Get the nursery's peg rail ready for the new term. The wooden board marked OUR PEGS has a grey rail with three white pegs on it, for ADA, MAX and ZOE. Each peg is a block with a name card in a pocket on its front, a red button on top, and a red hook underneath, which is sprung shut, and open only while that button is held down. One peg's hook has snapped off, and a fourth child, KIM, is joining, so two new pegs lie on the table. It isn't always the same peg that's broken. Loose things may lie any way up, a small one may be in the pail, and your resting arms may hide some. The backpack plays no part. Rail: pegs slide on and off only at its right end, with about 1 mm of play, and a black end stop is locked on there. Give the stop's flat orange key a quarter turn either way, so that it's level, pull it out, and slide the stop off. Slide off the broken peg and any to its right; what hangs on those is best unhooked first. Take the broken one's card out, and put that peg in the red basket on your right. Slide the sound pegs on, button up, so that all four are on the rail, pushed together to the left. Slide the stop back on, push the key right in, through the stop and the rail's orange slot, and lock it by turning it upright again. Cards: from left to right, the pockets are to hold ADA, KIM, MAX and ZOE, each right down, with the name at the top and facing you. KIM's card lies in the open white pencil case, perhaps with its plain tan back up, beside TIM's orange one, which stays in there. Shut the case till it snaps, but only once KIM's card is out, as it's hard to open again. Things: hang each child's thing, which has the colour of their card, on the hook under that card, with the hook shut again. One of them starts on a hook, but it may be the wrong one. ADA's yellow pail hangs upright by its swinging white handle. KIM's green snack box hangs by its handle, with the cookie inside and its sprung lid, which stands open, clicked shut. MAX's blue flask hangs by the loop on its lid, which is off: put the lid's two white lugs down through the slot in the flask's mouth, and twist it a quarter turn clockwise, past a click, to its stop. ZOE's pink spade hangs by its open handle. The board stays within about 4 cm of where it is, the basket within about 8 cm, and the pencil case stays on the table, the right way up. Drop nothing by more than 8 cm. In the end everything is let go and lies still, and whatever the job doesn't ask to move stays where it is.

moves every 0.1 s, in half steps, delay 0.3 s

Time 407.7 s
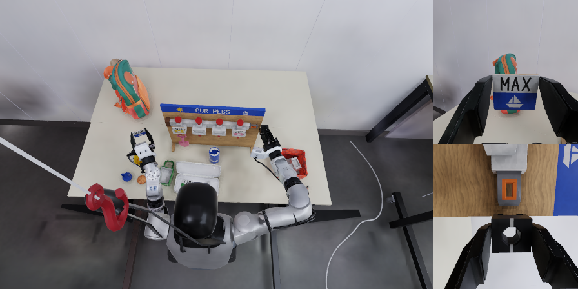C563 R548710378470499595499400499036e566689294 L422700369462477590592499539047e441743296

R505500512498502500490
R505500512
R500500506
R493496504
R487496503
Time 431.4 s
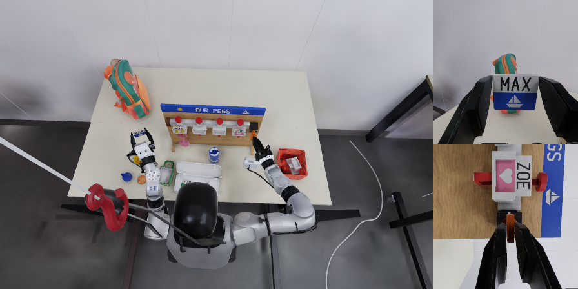C563 R537711369461499592499400498006e568690287 L422700369462477590592499539047e441743296

R498496508
R498496514
R498496516
R500496516
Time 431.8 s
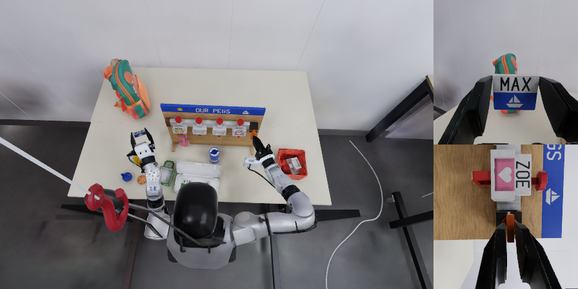C563 R537710369460499592499400498006e568690288 L422700369462477590592499539047e441743296

R498498514
R498498514
R497498512
R498498510
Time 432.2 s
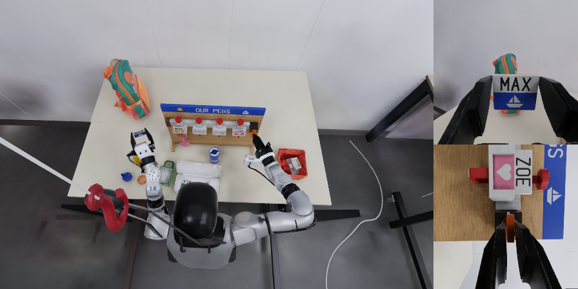C563 R538710371460499592499400498006e568691289 L422700369462477590592499539047e441743296

R496498507
R495498505
R495498503
R493498502
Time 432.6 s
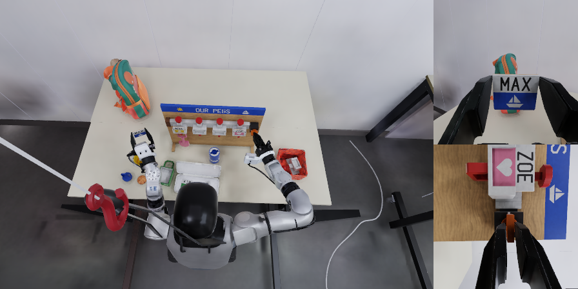C563 R538710373461499592499400498006e568692290 L422700369462477590592499539047e441743296

R493498502
R500500500
hold
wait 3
R500500500500502515494
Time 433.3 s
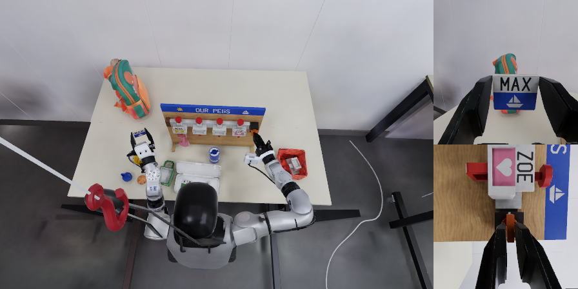C563 R538710373460499592499400498006e568692290 L422700369462477590592499539047e441743296

R500500500500502531494
R500498502501502544494
R500498502501500546494
R500498500501500546494
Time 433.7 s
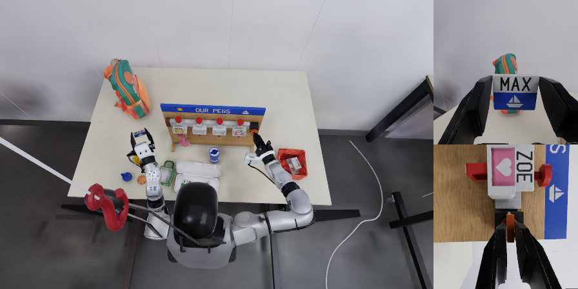C563 R538710373461496592505400497006e568693291 L422700369462477590592499539047e441743296

R500498500500498548494
R500498500500498548494
R500500500500498548494
R500498500501500546494
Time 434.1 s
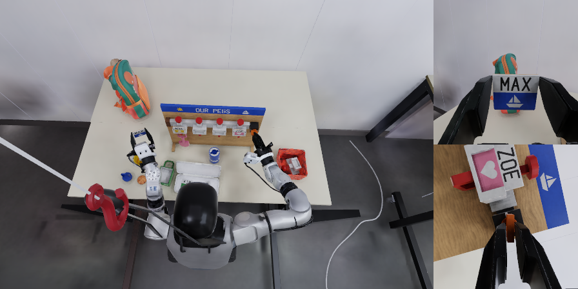C563 R538710373463486592528404497006e568695292 L422700369462477590592499539047e441743296

R500500502501498546494
R500500502501498546494
R500500500502498548494
R502500500500500548494
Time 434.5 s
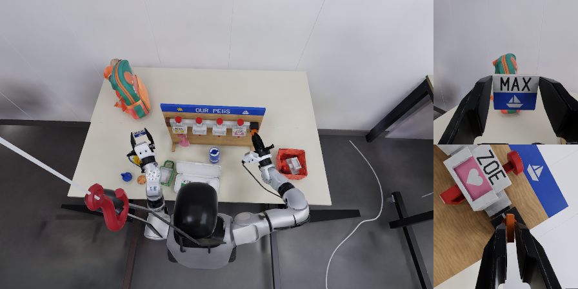C563 R538710373468476592553415496006e567699294 L422700369462477590592499539047e441743296

R500500502501498546494
R500500502501498546494
R500500500501498546494
R502498500501498546494
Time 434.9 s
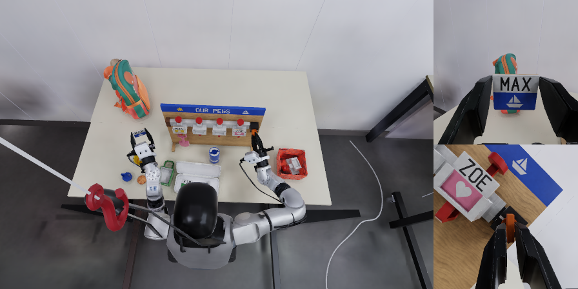C563 R539710373476466591574433495006e566704296 L422700369462477590592499539047e441743296

R500500502501498546494
R500500502501498546494
R500500502501500546494
R500500502501498546494
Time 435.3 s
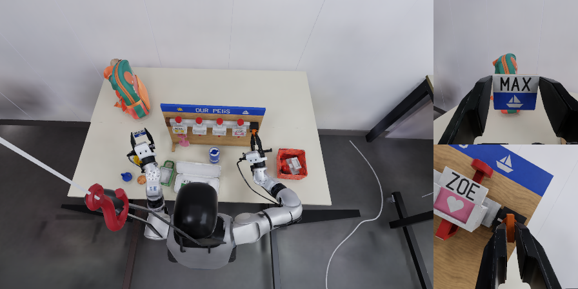C563 R539710373485460590589456496006e565709297 L422700369462477590592499539047e441743296

R500500502501498546494
R500500502501498546494
R500500502501500546494
R501500502500500531494
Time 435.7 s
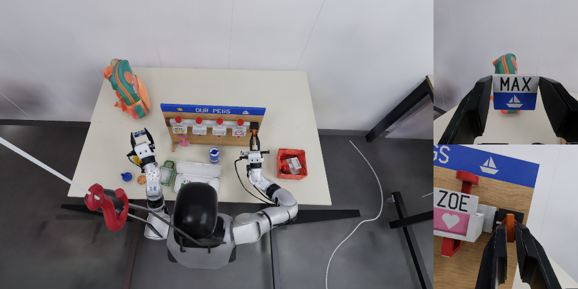C563 R539710373497456590599485496006e562714299 L422700369462477590592499539047e441743296

R501500502498500514494
hold
hold
hold
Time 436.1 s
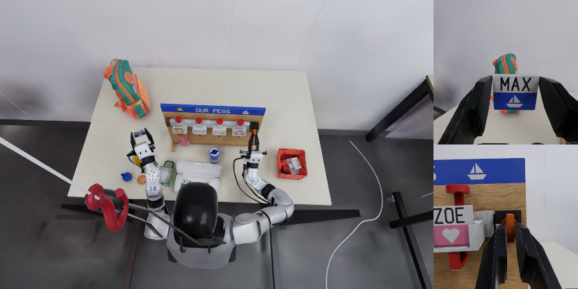C563 R540710373505455589600504496006e560717300 L422700369462477590592499539047e441743296

R500500502498502501516
R500500502498502501516
R498498501500500502512
R496494499
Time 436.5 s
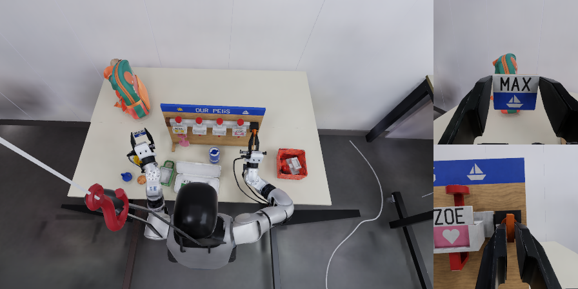C563 R540710373505456590600503496009e560717300 L422700369462477590592499539047e441743296

R498494500
R498496500
hold
R498508483 L526500486500506494490
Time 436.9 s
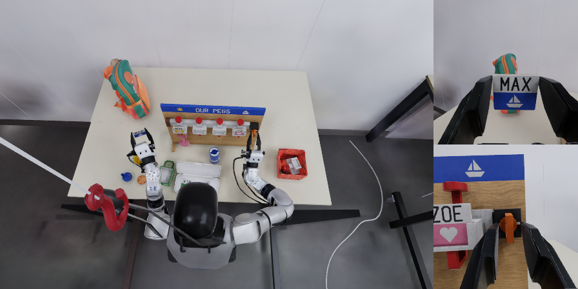C563 R540711373506457590600504495021e560717300 L422700369462477590592499539047e441743296

R496516466 L552500472501512490490
R494522457 L569500464501516488490
R508516461 L578500468501518490490
R525510465 L584498472500520492490
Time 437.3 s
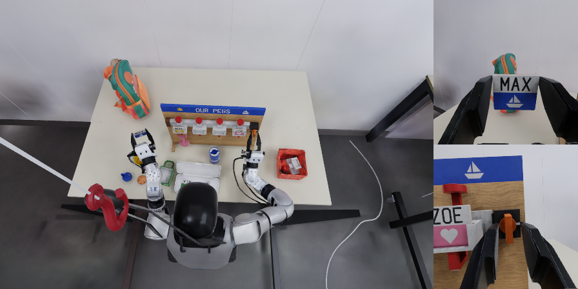C563 R540711371507457590600505495021e561717299 L425700367463478590593497537047e443743295

R535504468 L583500476498518491490
R546500474 L584502484498518493490
R554494481 L596498489498524493490e458484520
R564496485 L593500491499524489490e496490526
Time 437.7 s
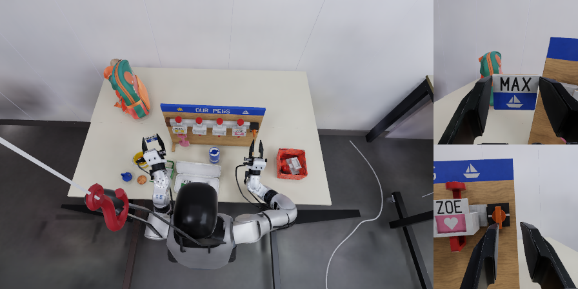C563 R545713365507456589600505494021e563716295 L437700362469479593595491529047e445744295

R544502490 L588498494498520491490
R522506495 L589498500500518494490
R507510498 L583498505499516498490
R506510500 L580504508495512503490
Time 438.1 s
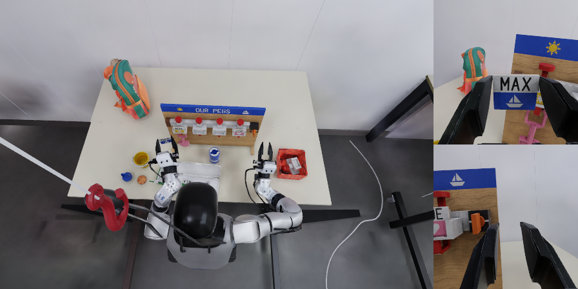C563 R552711362506455589600505496021e566713291 L451699361479481596597488519047e442742297

R504508499 L580500508497512503490
R502504500 L580502508497510503490
L579504514499510506490
L580500518499510506490e530482526
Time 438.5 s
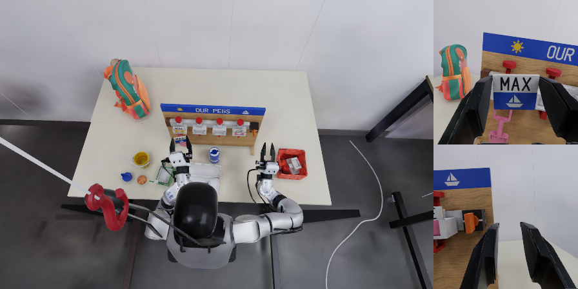C563 R554712362506456589600505496021e566712291 L466698361488481597599486509047e448741302

L575500521499508506490
L576500527499508506490
L577504532498508508490
L566500533502504509490
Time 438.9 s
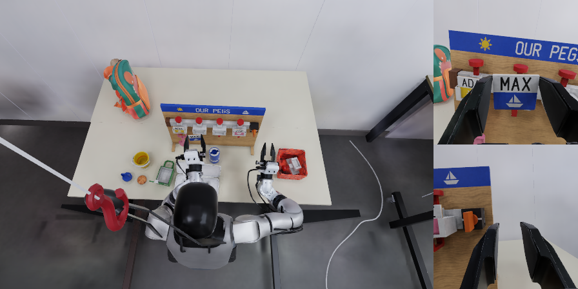C563 R554712362506456590600505496021e566712291 L481697364496481598600490502047e455738307

L546500524
L534498521501500504490
L530494520501502502490
L532492520
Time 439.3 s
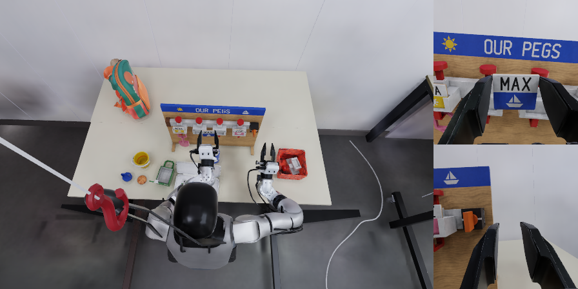C563 R554712362506456590600505496021e566712291 L493698369501481598600495498047e460735311

L526496519503500503490
L521494516
L515494512
L516492508502502500490
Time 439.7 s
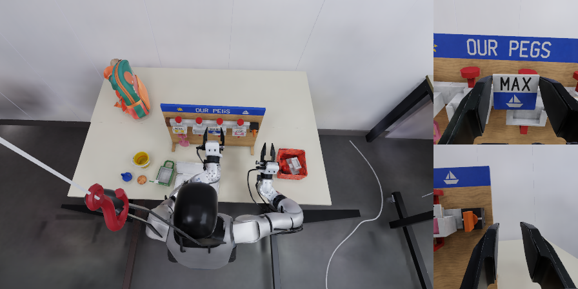C563 R554712362506456590600505496021e566712291 L498698372502481598600497497047e463732312

L515492508
L516490508
L515490508
L507492506
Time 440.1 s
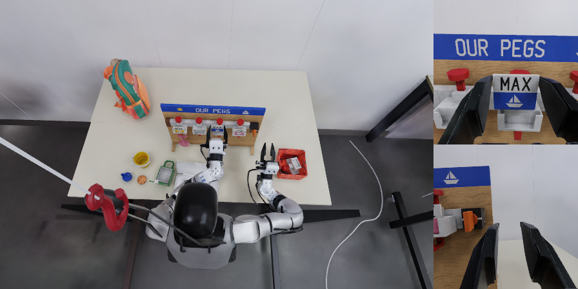C563 R554712362506456590600505496021e566712291 L501698374503481598600499497047e464731313

L501492502
L500490500
L500490500
L500490500
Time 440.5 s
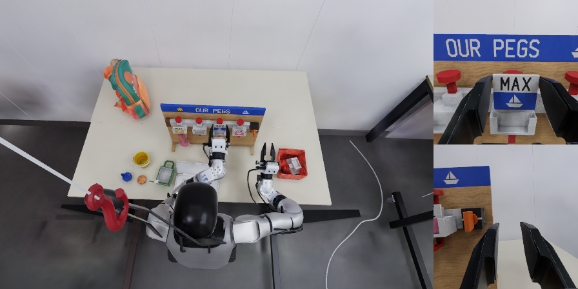C563 R554712362506456590600505496021e566712291 L502698375504481598600499496047e465730314

L500490500
L498492500
L498496500
hold
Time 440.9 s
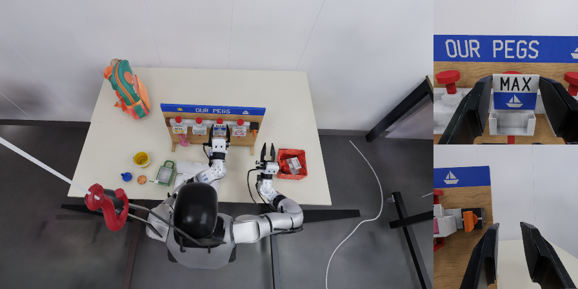C563 R554712362506456590600505496021e566712291 L503697375504480598600499496047e465730314

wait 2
L500504500
L500510500500500502490
L499516498
L500524498495500503490
L500518498
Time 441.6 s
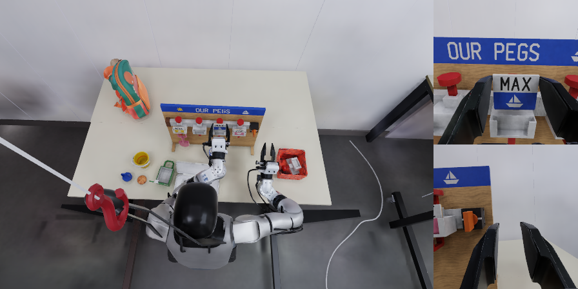C563 R554712362506456590600505496021e566712291 L502697375503480598600498496047e465730314

L500508498
L502506499
L502508500
L502512500
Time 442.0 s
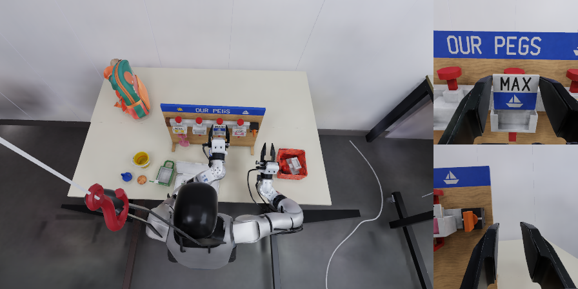C563 R554712362506456590600505496021e566712291 L502699375503481598600499496047e465731313

L502518500
L502516500
L500510500
L500510502
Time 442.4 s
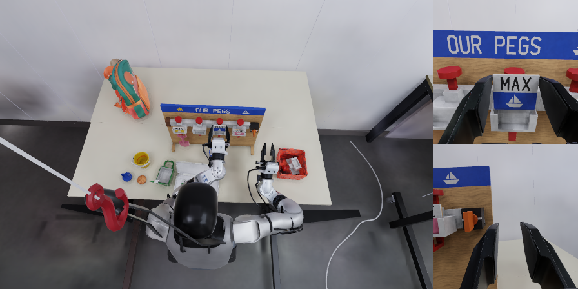C563 R554712362506456590600505496021e566712291 L502700375503481598600498496047e465731313

L500516502
L500520502
L500520502
L500524502
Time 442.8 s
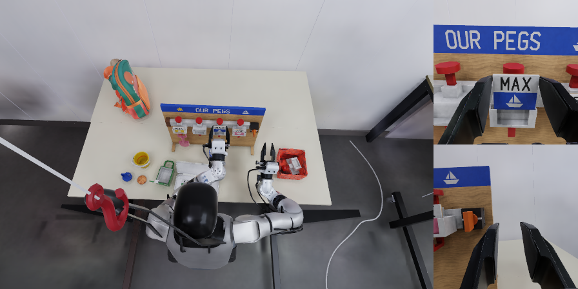C563 R554712362506456590600505496021e566712291 L502701375503481598600498496047e465732312

L500528502
L502528500
L502524500
L502516500
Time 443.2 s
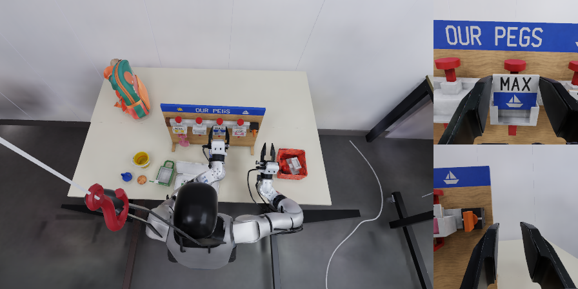C563 R554712362506456590600505496021e566712291 L502703375503481598600498496047e464733312

L500510500
L500506500
L500506500
L500504498
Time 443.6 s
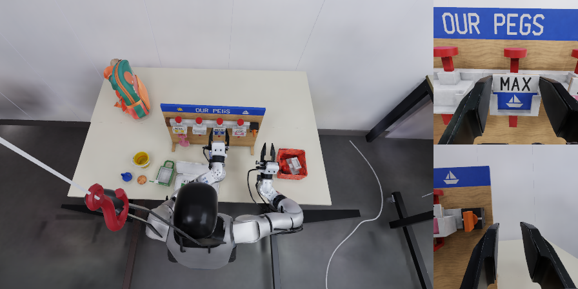C563 R554712362506456590600505496021e566712291 L502706375503481598600498497047e463734311

L500504498
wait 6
L502504500500500502514
L502504500500500502512
L500502500500500500510
hold
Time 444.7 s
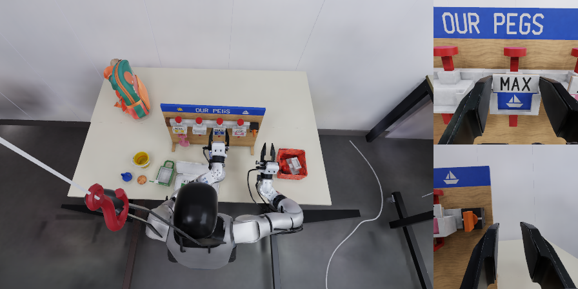C563 R554712362506456590600505496021e566712291 L502706375503481598600499496048e463734311

hold
L498496501
L497502472502500500500
L494508443502502500500
L498506442
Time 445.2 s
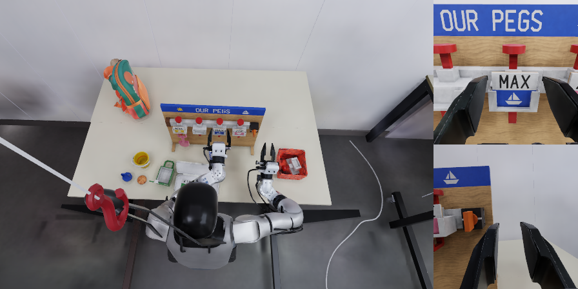C563 R554712362506456590600505496021e566712291 L502707375504482598600499496058e463735310

L496488441513516505500
L492478440522526510500
L489474437528536513500
L494472441528540511500
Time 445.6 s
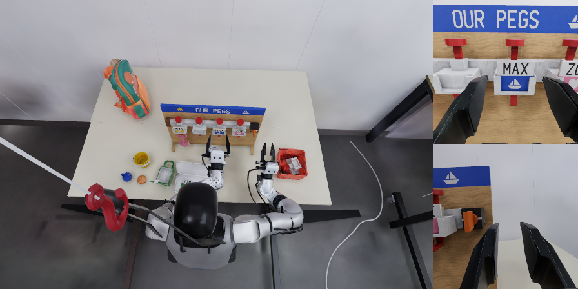C563 R554712362506456590600505496021e566712291 L501708367506480598600500494058e458737307

L493474447528540511500
L491478452526538513500
L491480454525538515500
L488482458525536515500
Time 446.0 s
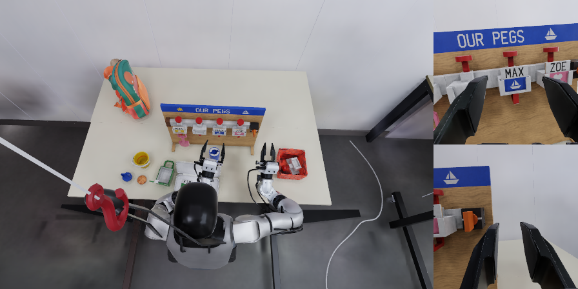C563 R554712362506456590600505496021e566712291 L498705358529467590596513474058e444738305

L486482459525536515500
L485482461525534515500
L485484463525534517500
L482486466526534519500
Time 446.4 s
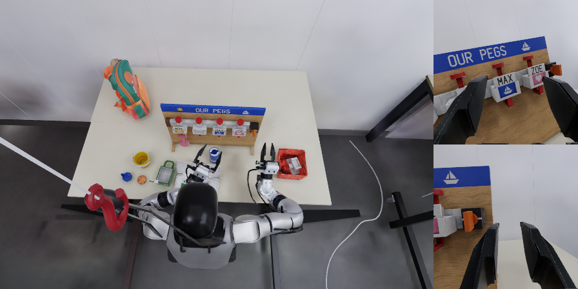C563 R554712362506456590600505496021e566712291 L497704352549460577587527459058e431734303

L478492472526532521500
L479496476523530522500
L481500479523528522500
L477504484521528524500
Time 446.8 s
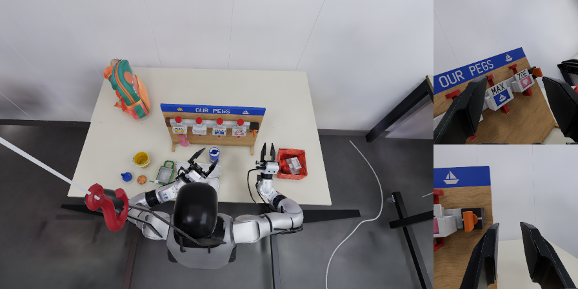C563 R554712362506456590600505496021e566712291 L494702344572458556570547446058e420726300

L477506486521528524500
L476506490522526526500
L475508492522524526500
L474510496522524528500
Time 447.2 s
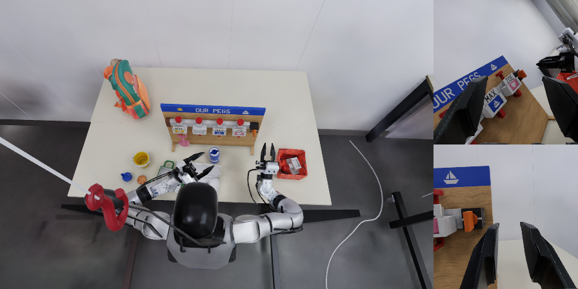C563 R554712362506456590600505496021e566712291 L492704340587465535549565442058e415720299

L474510496520522528500
L474510497519520530500
L474514496517520529500
L474512497517518529500e501484511
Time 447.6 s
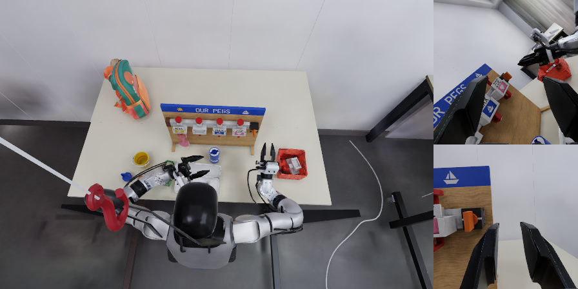C563 R554712362506456590600505496021e566712291 L490707337596477516528579445058e414715301

L474512497517518531500
L473508499519516532500
L473504499521516532500
L474510497519514532500
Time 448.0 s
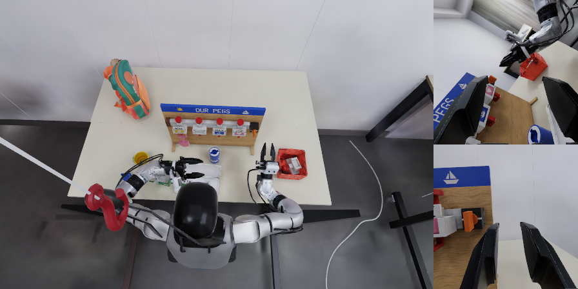C563 R554712362506456590600505496021e566712291 L487712334600497499502588452058e414712303

L474508497519514532500
L476510498516512533500
L475510500516512533500
L475512500516510533500
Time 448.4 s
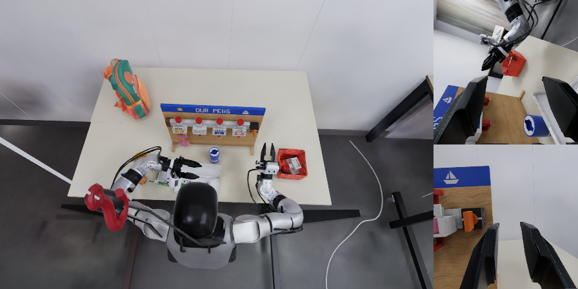C563 R554712362506456590600505496021e566712291 L484716331596523486473591468058e414707306

L477514502516510533500
L479516503516510535500
L481520503516510535500
L480524505517508537500
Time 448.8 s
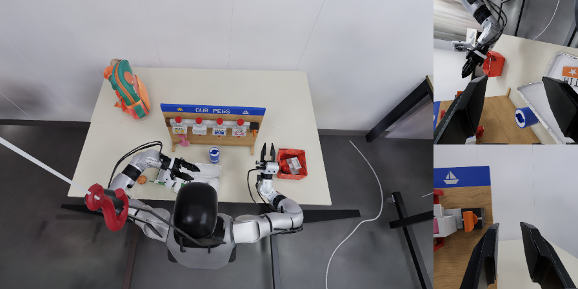C563 R554712362506456590600505496021e566712291 L480720330586547481450585482058e415703308

L479530509517506537500
L481532512517506537500
L482536514515506537500
L482536516517506539500
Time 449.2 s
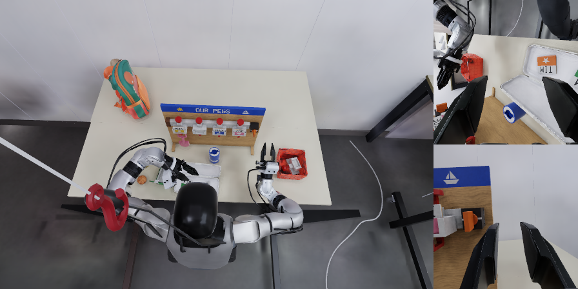C563 R554712362506456590600505496021e566712291 L477726329570569480430571496058e416700310

L479538517517504539500
L479540517517502539500
L481544518517502539500
L482544520517502539500
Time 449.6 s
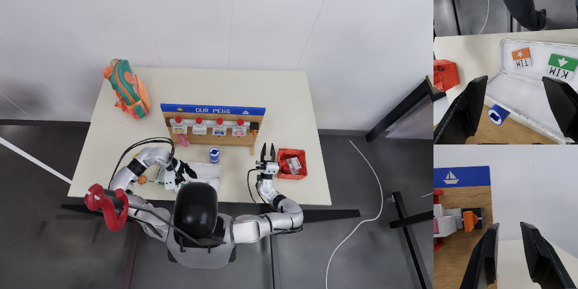C563 R554712362506456590600505496021e566712291 L473734330549586484414551508058e418699313

L482544522515500539500
L484540523514498534500
L486532521512496528500e517488515
L489524520510496519500e514482512
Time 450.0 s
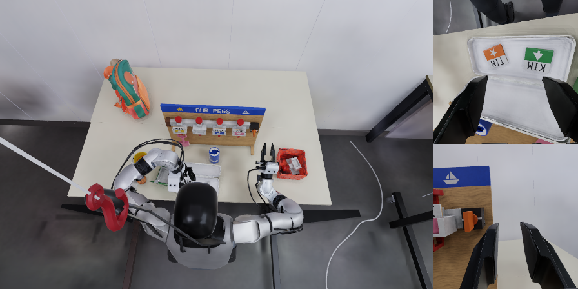C563 R554712362506456590600505496021e566712291 L470743332525596492405526516058e421700316

L490520516507496514500
L493520511503496511500
L497512512504496509500
L497510514504496509500
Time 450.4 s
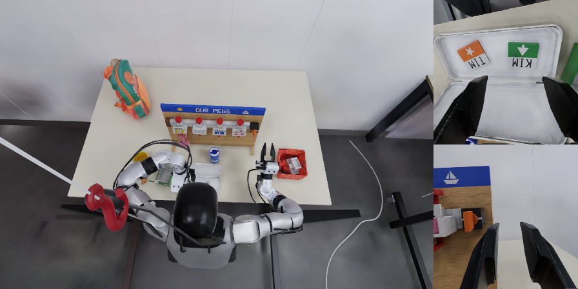C563 R554712362506456590600505496021e566712291 L468748334511599497402511519058e424699318

L497508514504496507500e511486507
L497508514504494507500e511482507
L497506512503494505500
L498504508501494502500
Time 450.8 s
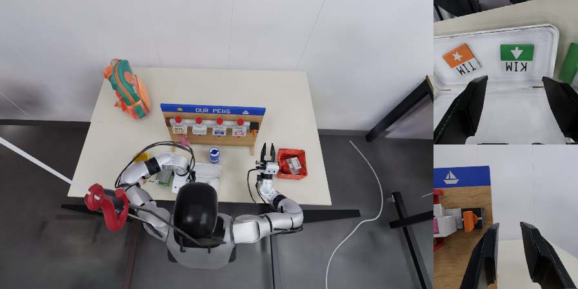C563 R554712362506456590600505496021e566712291 L467752335504600499402504521058e426699320

L502496509500494498500
L504492509501494496500
L504492507501494496500
L504492507501494496500
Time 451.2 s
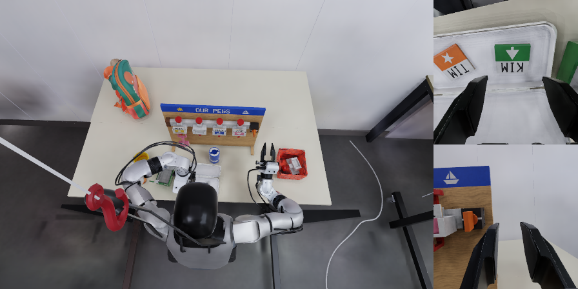C563 R554712362506456590600505496021e566712291 L466754336499600501402499521058e427698320

L505492505
L505494505
L503496503
hold
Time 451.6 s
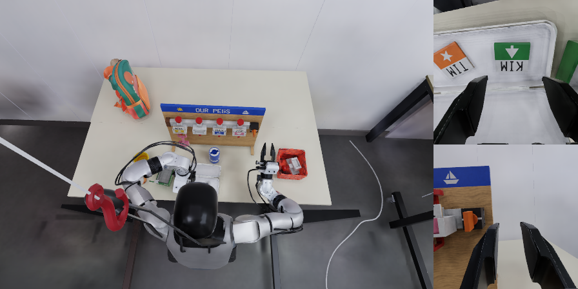C563 R554712362506456590600505496021e566712291 L466754336499600501402499520058e427698320

hold
hold
hold
L500510500
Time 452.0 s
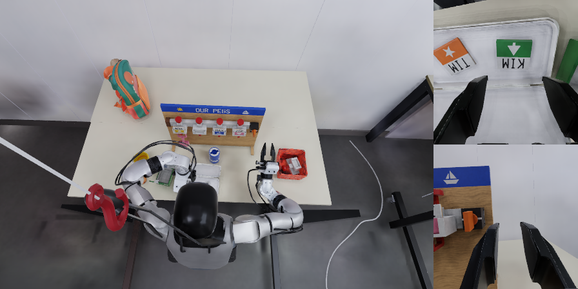C563 R554712362506456590600505496021e566712291 L467753337500600501402500518058e427698321

L500516500
L500522502
L497522503
L498522501
L496522501
L496524499
L496518499
